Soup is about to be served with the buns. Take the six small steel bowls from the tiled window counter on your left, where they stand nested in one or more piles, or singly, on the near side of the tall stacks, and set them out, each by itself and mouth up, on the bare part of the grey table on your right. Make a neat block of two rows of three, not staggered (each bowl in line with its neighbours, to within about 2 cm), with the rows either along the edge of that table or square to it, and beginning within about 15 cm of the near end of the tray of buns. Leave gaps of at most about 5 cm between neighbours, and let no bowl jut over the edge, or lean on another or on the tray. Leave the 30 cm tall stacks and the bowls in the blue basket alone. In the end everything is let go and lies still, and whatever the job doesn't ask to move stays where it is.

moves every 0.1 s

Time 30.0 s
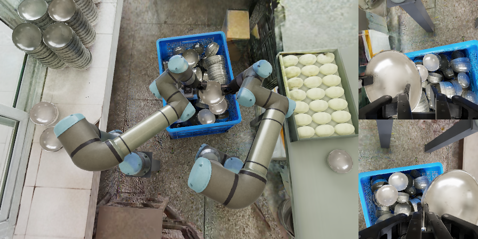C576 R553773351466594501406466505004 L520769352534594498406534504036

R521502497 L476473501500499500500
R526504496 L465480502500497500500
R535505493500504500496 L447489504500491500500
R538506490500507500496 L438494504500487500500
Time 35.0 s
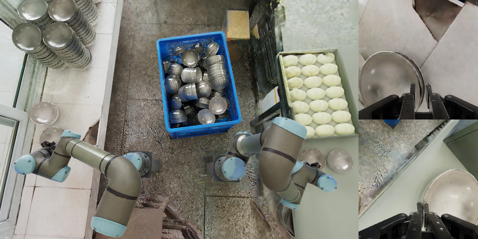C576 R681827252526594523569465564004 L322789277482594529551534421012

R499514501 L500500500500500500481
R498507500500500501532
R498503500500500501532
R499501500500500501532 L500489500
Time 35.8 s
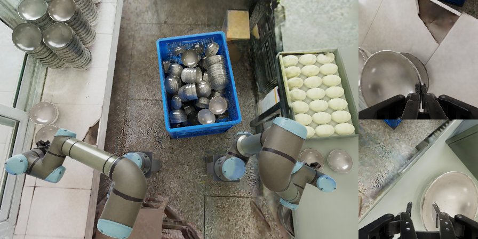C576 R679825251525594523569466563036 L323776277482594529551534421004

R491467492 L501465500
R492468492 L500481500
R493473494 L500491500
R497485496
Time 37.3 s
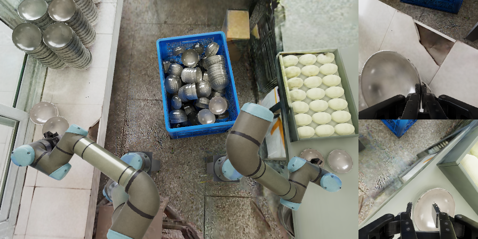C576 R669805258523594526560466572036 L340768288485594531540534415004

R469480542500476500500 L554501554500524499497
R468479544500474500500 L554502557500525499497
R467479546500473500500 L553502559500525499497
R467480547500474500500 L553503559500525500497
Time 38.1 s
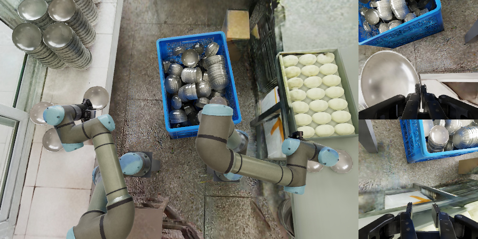C576 R644791291501594535503465594036 L379769330507594533482534408004

R462481544499474500500 L561502550500524500497
R461481543499473500500 L563501547500524500497
R459481541499473500500 L567501541500524500497
R459481540500473500500 L569501537500524500497
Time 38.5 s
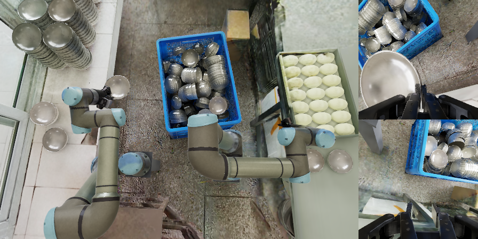C576 R631785305491594533475466591036 L399770345515594530458534416004

R457481538500474500500 L573502531500524500497
R456481537500474500500 L575502527500524500497
R454482535500473500500 L577502520500524500497
R454482534500473500500 L577502515500524500497
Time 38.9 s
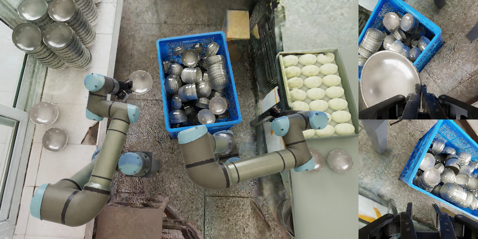C576 R613777320479594527443466575036 L430771356524594523432534434004

R453482532500473500500 L578502508500524500497
R452482531499474500500 L579501504500524500497
R450482529499473500500 L579501499500524500497
R449482528499473500500 L579501496500524499497
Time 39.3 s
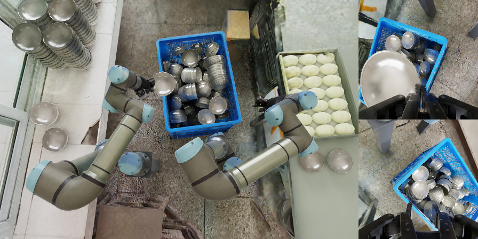C576 R598772331472594520424466555036 L455772357529594516417533455004

R449482527500473500500 L579502495500523499497
R449483527500474500500 L579502495500523500497
R450485527500474500500 L579502496500523500497
R451487526500474500500 L579501496500523500497
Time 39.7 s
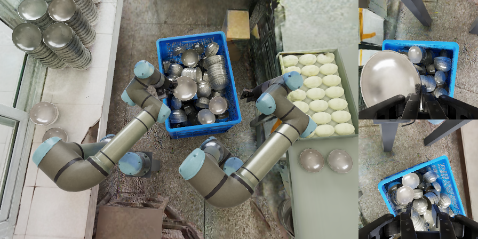C576 R577765342467594508409466523036 L487772355533594505407534484004

R454491524500479500500 L575501496500520500497
R456493522499484500500 L571501496500517500497
R463499518499491500500 L559501495500511500497
R468503516500495500500 L552501495500507499497
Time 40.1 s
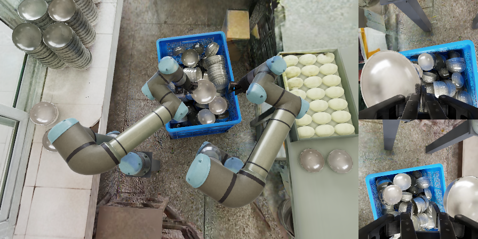C576 R561762350466594501406466505036 L511773354534594499406534503004

R479510509 L538501496
R486514505 L531501497
R495511501 L516500499
R497505500 L507499500
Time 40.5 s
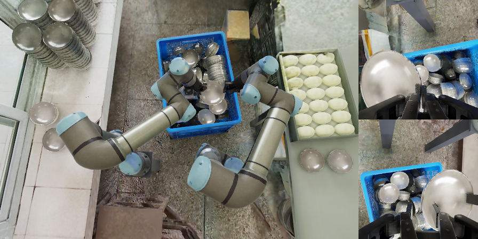C576 R557766351466594502406466504036 L521773352534594498406534504004

hold
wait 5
R496510500
R492520500
R491522500
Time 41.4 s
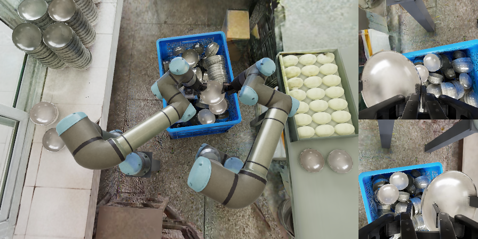C576 R555770351466594501406466505036 L521773353534594498406534504004

R493518500
R496509500500500500464
R498504500500500500464
R500500500500500500466
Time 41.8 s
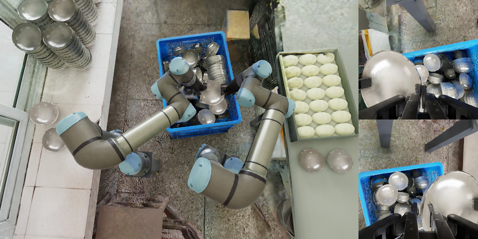C576 R553774351466594501406466505012 L521773353534594498406534504004

R501500500500500500481
hold
hold
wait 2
L500500500500500500533
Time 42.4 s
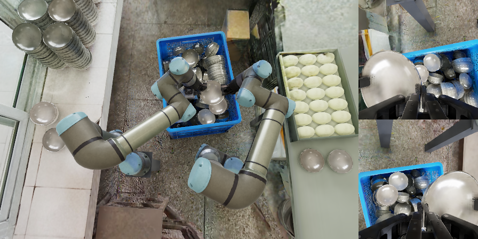C576 R553774351466594501406466504004 L521773353534594498406534504004

L500500500500500500533
L498493500500500500532
L495486500500500500520
R508501500 L491476500500500500508
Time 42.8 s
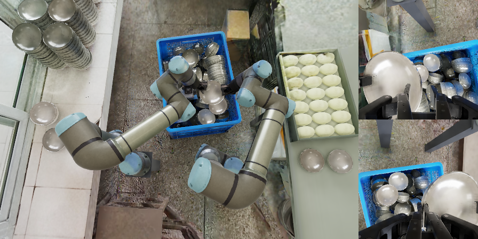C576 R554774351466594501406466505004 L520770353534594498406534504036

R515501499 L489471500
R528502496 L476474501500499500500
R536503494500502500496 L465480502500497500500
R549504489500506500496 L447490504500491500500
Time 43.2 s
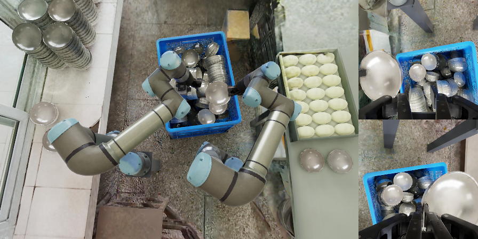C576 R564775350466594502406466506004 L511761353534594499406534502036

R555505484500510500496 L438496504500486500500
R563506477500515500496 L427501505500481500500
R567507474500519500496 L425502506500479500500
R571508472500522500496 L422505506500477501500
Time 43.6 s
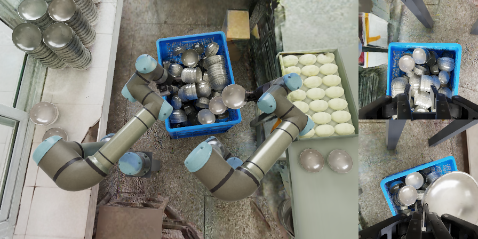C576 R588777342467594509409466524004 L485761355534594507408534480036

R571508471500523500496 L422506506500477501500
R571508471500524500496 L422506505500477500500
R571508471500524500496 L423506505500477500500
R571508472500524500496 L423507503500476500500
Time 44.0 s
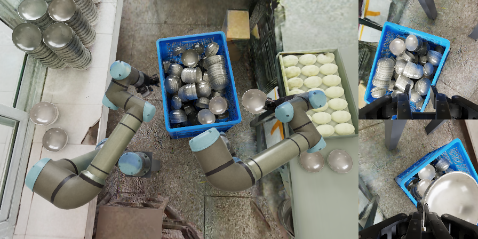C576 R614780331472594518421466551004 L457763357530594516418534454036

R571508472500524500496 L423507501500476500500
R570508470500525500496 L422507495500476500500
R570508467500525500496 L423506491500477500500
R568509463501525500496 L424507484500477500500
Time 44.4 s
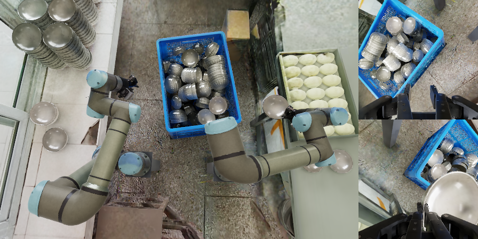C576 R639783319479594526440466573004 L428765355524594525435534432036

R567509461501525500496 L425507481500477500500
R563509457501525500496 L427507474500477500500
R562509455500525500496 L428507471500477501500
R558509450500525500496 L431508464500477500500
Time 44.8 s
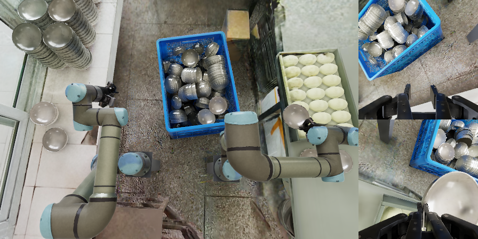C576 R663786303488594532466466588004 L402767346515594531458534416036

R557509448500525500496 L433507462499476500500
R552509443500526500496 L436507456500476500500
R549510441500526500496 L438507453500477500500
R544510437500526500496 L441507448500477500500
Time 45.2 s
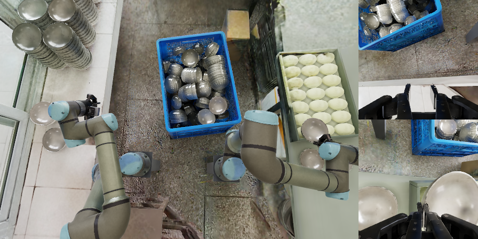C576 R681790282499594534496466594004 L378770330506594534485534407036

R541510436501525500496 L444506447500477500500
R536509432501526500496 L447506443499477500500
R533509431500526499497 L449507442500477500500
R531509429500526500497 L450507441500477500500
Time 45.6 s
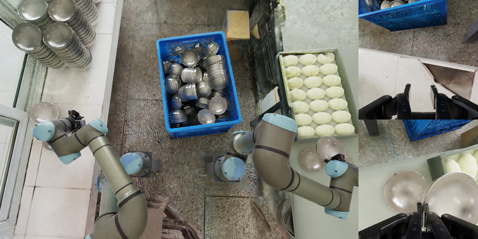C576 R694793258510594533527466590004 L359772310496594534512534407036

R531510430500526500497 L450507441500477500500
R531511429500527500496 L449507441500477500500
R532511430500527499497 L449507441500477500500
R532512435500525500497 L452509446500479500500
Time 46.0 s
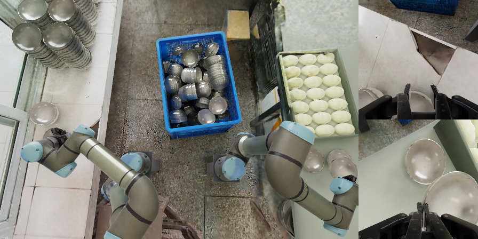C576 R706797232521594527555466576004 L340774288486594531539534414036

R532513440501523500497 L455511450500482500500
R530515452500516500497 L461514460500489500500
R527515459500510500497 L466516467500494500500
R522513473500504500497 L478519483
